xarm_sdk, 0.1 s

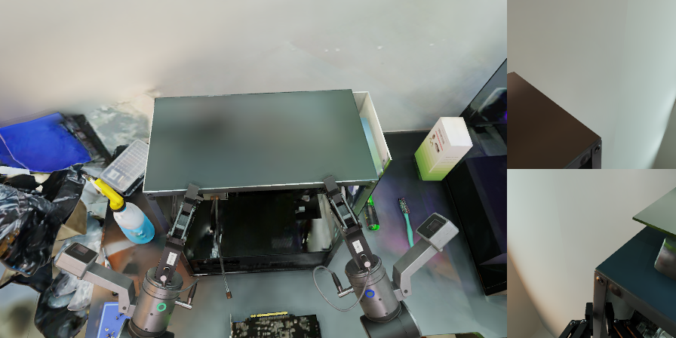R 366 -94 432, 71 39 58, 64 0 -77, 12. L 365 104 431, 71 -39 59, -64 0 77, 12. Camera 138 32 878, 50 -3 -86, -6 -100 0
right.set_servo_cartesian([365.8, -93.7, 431.7, -52.9, -14.5, -72.0])
right.set_gripper_position(149)
left.set_servo_cartesian([365.2, 103.5, 431.3, 52.6, -14.3, 71.9])
left.set_gripper_position(143)

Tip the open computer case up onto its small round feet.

right.set_servo_cartesian([361.5, -94.3, 426.7, -53.1, -14.0, -72.1])
right.set_gripper_position(0)
left.set_servo_cartesian([363.5, 105.6, 423.4, 53.1, -13.7, 72.3])
left.set_gripper_position(0)
